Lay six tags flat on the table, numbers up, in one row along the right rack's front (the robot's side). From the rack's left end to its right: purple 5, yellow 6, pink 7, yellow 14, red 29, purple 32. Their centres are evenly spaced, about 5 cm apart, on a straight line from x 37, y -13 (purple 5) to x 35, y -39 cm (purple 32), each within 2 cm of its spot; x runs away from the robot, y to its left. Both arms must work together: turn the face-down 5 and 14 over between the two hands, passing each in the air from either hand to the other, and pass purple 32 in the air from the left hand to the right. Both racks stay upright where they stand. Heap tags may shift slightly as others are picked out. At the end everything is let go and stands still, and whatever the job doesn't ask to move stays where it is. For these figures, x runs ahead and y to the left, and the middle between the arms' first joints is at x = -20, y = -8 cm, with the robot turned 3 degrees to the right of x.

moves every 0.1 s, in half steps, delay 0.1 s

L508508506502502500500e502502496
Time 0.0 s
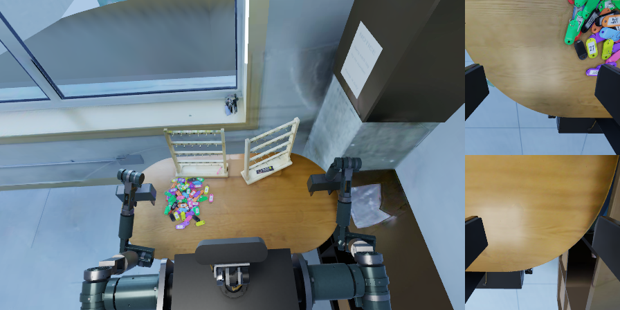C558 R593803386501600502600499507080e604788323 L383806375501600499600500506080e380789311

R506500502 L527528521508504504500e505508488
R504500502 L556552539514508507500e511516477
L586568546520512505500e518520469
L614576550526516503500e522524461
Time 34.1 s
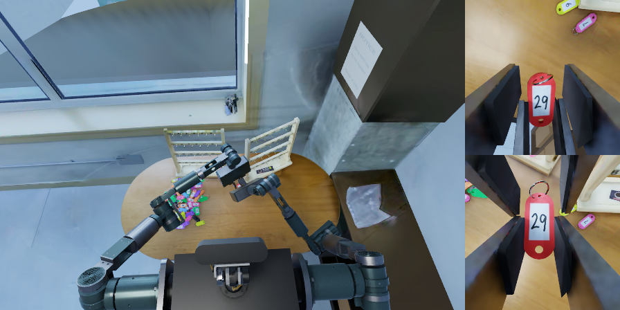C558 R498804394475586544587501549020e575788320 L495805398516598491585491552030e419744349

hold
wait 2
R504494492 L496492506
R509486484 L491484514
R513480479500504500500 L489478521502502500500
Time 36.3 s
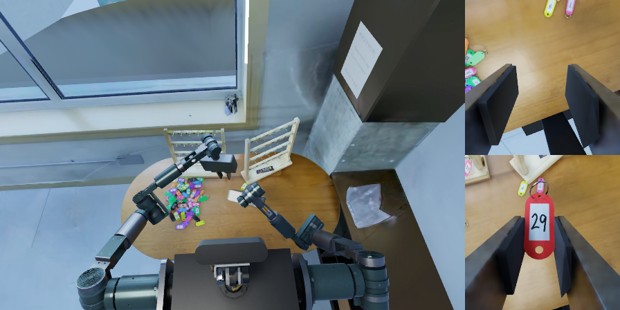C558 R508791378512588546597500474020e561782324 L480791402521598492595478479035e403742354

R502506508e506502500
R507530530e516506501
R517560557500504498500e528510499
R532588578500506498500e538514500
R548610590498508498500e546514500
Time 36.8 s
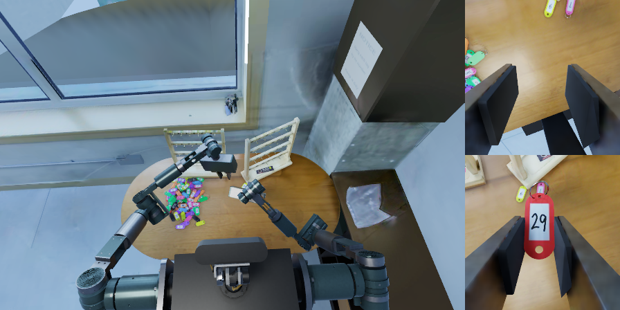C558 R510800387513588546596500473020e565783324 L480791402521598492595478479035e403742354

R563624593498510496500e548512502
R578630590498510498500e552512501
R588632582498512500500e552512499
R593620569498512502500e548508498
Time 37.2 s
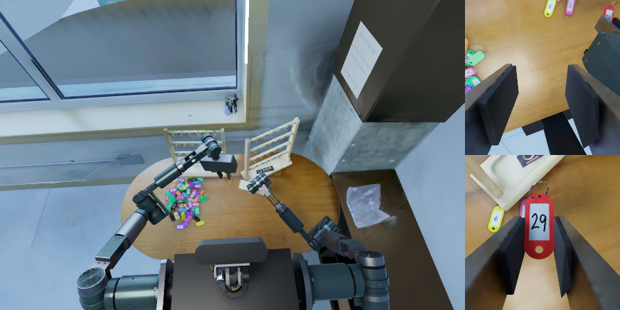C558 R523826407516588545594500467020e575786324 L480791402521598492595478479035e403742354

R588602552498510500500e542506498
R574578538500508500500e532504500
R545546520500506500500e520502499
R520518507e506500500
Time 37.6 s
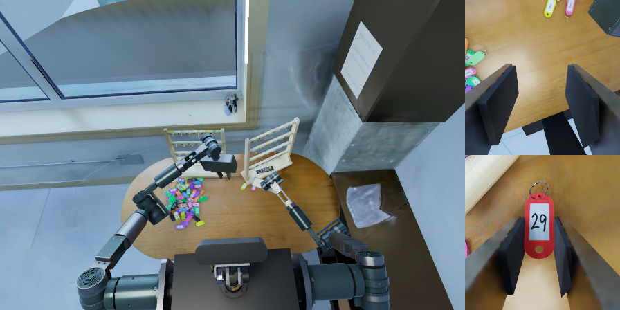C558 R540846417519588543592500461020e583787323 L480791402521598492595478479035e403742354

R504504502
hold
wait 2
L492512504500502498500e492504500
L471546511500508498500e472516497
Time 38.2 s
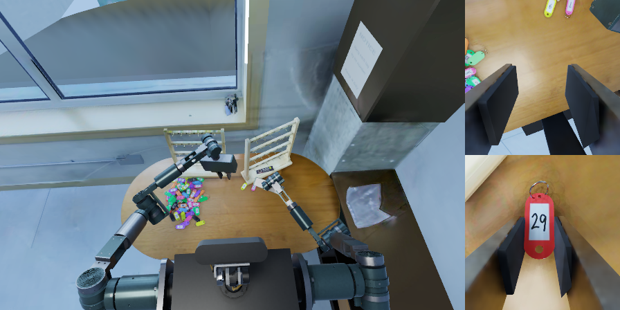C558 R541848418519588543592500460020e584787323 L480791402521597492595478479035e402742353

L441590517500516498500e448528491
L413624518502520496500e427538486
L387648514502522496500e411544478
L374654504502524498500e411542474
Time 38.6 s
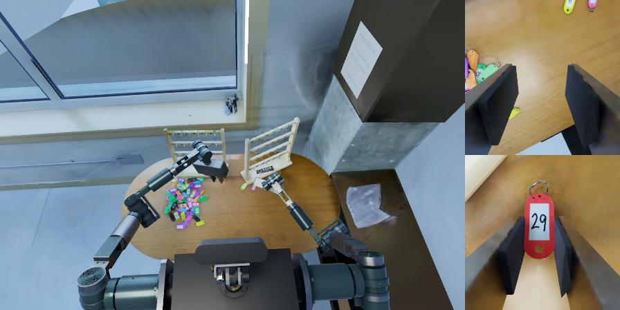C558 R541848418519588543592500460020e584787323 L467811406523597491591475466035e391748351

L368650494504522500500e411538468
L375632484504520500500e419530468
L397604481502516500500e437522473
L433562487500508502500e463512482
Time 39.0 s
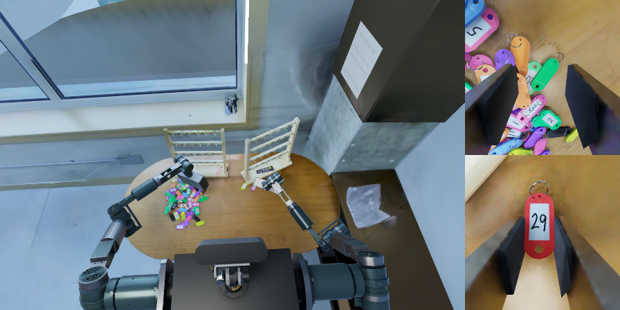C558 R541848418519588543592500460020e584787323 L441840405523597491583475450035e374755346

L470524495e484504493
L496504498
hold
hold
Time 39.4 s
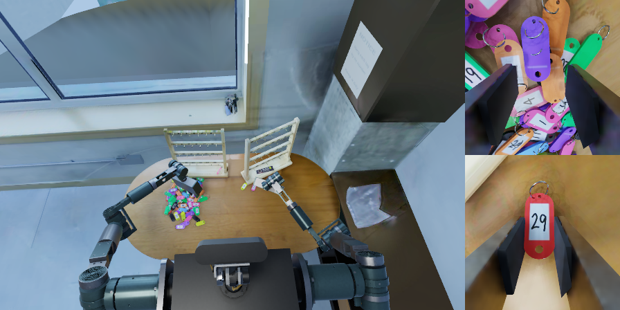C558 R541848418519588543592500460020e584787323 L435846404522597490583476449035e370756344

hold
L500502502500498500494
R500502500 L502504502500496502494
L502504502
R500502500 L502504502498496504500e523532485
Le525540481
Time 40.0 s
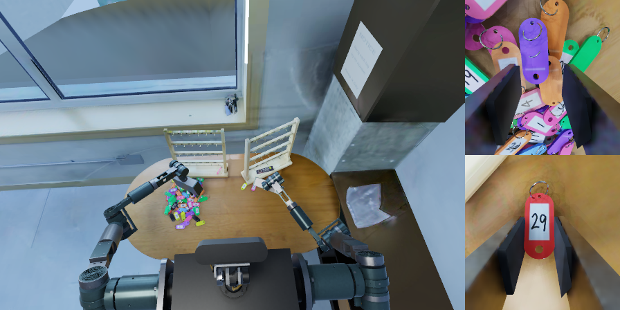C558 R541848418519588543592500460020e584787323 L435846404520597490584477450030e371757344

R500504500 L510504496
R500504500 L506506498500496502500
R500504498 L502504502500494504500
L502504502e525522489
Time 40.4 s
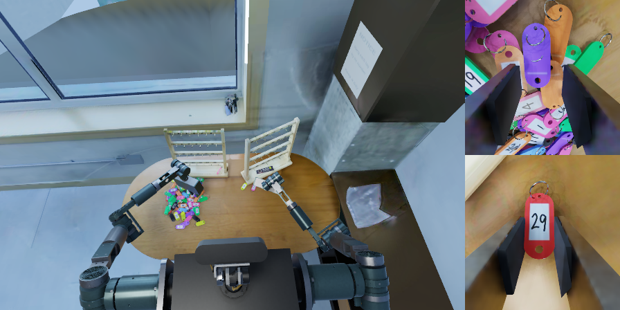C558 R541848418519588543592500460020e584787323 L436847405519598490585478452030e375761342

R500502500 L502504502498498502500e525526487
R500504500 L508506496
L504504498
R500504500 L500506500
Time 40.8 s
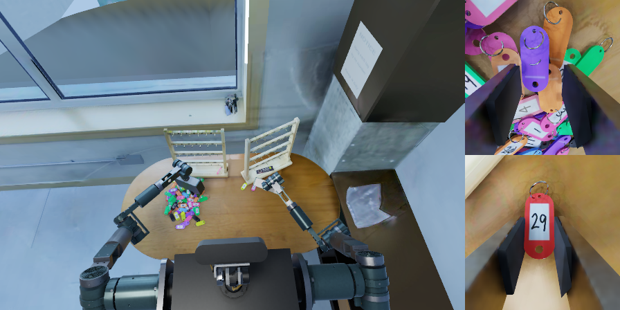C558 R541848418519588543592500460020e584787323 L437848405518598489586479454030e379764341

L500506500
R500504500 L500504500e506514490
R500504500 L500504500e508516490
R500504500 L502506498
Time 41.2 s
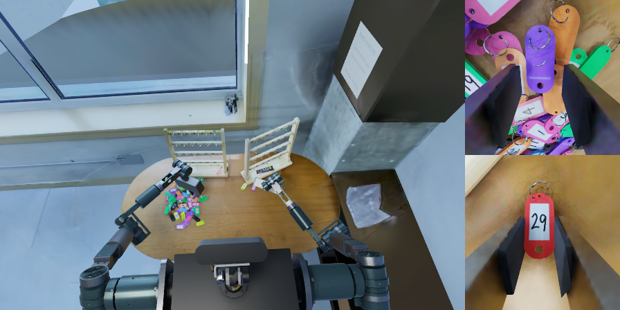C558 R541849418519588543592500460020e584787323 L436849405518598489586479454030e380765340

R500504500 L500506498
R500504500 L500506500
R500504500 L502506500
L500506500
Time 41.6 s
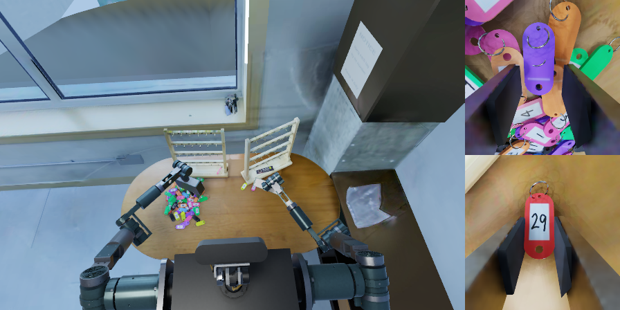C558 R541849418519588543592500460020e584787323 L436850405518598489586479454029e380766339

L500506500
R500500500 L500500500
L500500500
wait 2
L500502500500500500495
L500504500500500500495
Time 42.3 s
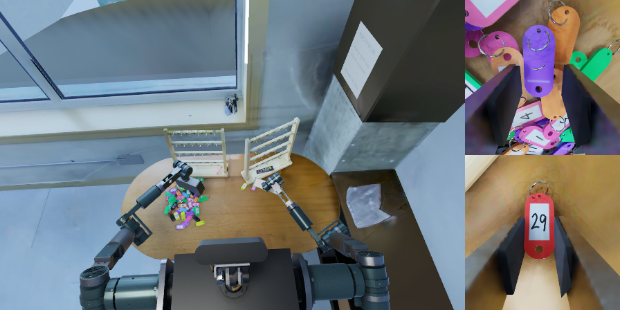C558 R541850418519588543592500460020e584788323 L436850405518598489586479454028e381766340

L500504498500500500490
L500502500500500500491
L498504498
hold
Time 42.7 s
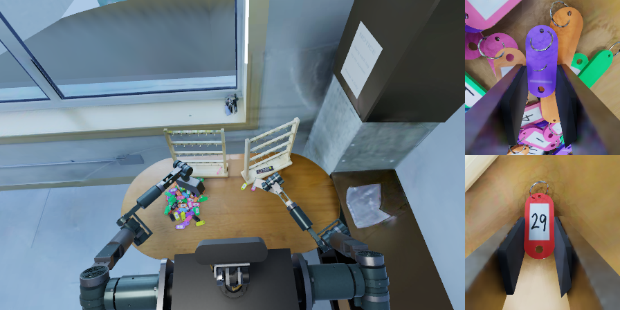C558 R541850418519588543592500460020e584788323 L437850405518598490586479454020e381766340

hold
L500502500500500500507
hold
R500500500500500500514
R500500500500500500514
R500500500500500500506
hold
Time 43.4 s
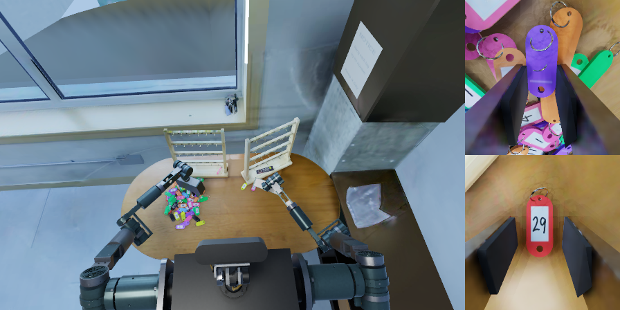C558 R541850418519588543592500460033e584788323 L437850405518598490586479454020e381766339

hold
hold
R496492500500500502500 L504492498498498498500
R494482498498500504500 L506482498498496496500
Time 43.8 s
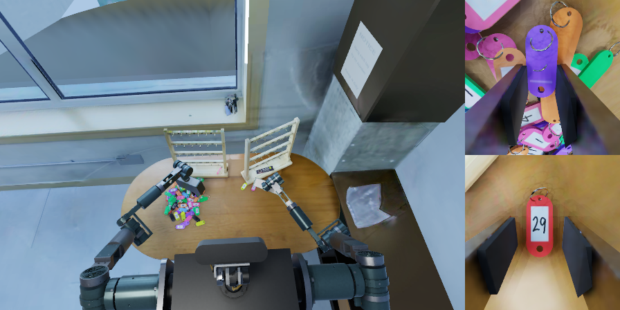C558 R541849418519588543592500460033e584788323 L437850405519598489586479454020e381766339

R484472495495496518500 L518470499495486488500
R472464495492494532500 L528462495491478478500
R470464493490494534500 L532462496491476474500
R468464492490494534500 L534464496489474473500
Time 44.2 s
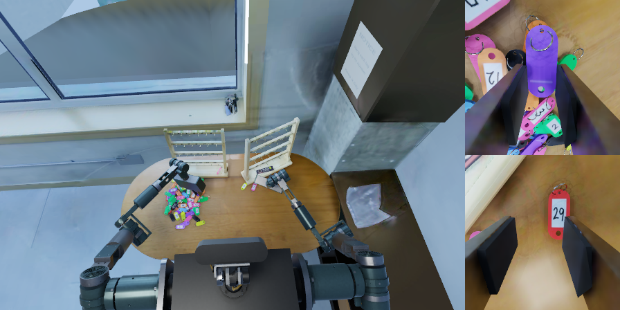C558 R536843417502592539592514463033e587788323 L442843404532594487587466465020e379767338

R468466492490496536500 L536464496489474473500
R466466490490496536500 L538466496489476473500
R466468490490494534500 L538466494489476473500
R466470492490494534500 L538466494489474473500
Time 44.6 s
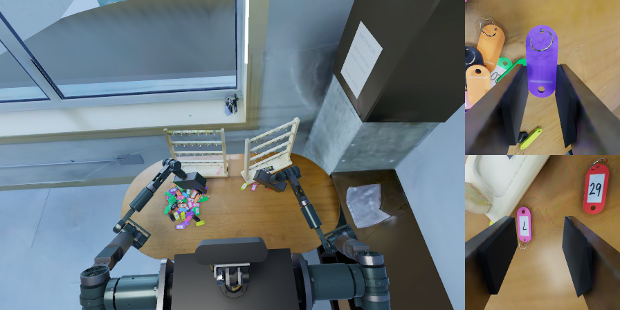C558 R528836415476592531587535465033e589789322 L450835403552584488583447485020e377771334

R464470492490496534500 L540468494489474473500
R462470490490496534500 L540468494489476473500
R462470490490494536500 L540468494489476473500
R462470490490494536500 L540470494489474473500
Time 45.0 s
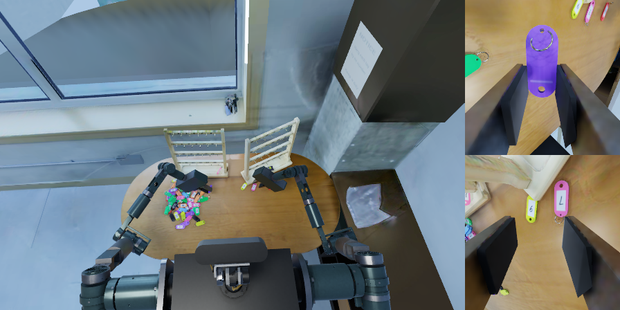C558 R519829412451584523577554465033e589790321 L458828402570572493572431504020e376777327

R464472490490494534500 L538472494489474473500
R462470490488494533500 L540470494489476473500
R462470490488494533500 L540470492489476473500
R460470490490494536500 L542470492489474473500
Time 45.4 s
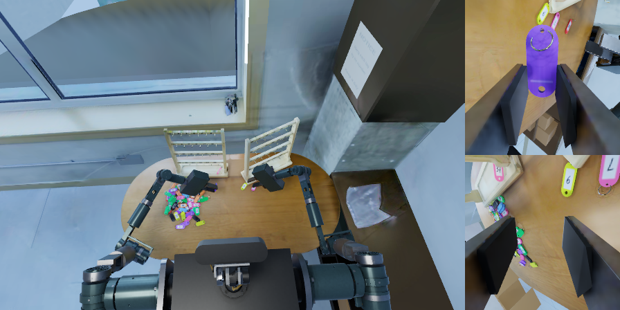C558 R511822410430570514562569463033e586790320 L467821401583556503554419522020e378785318

R460472490490496536500 L542470492489474471500
R461472488488496535500 L542470492489476471500
R461472488488494535500 L540472492487476473500
R458470490490494534500 L542470492487476473500
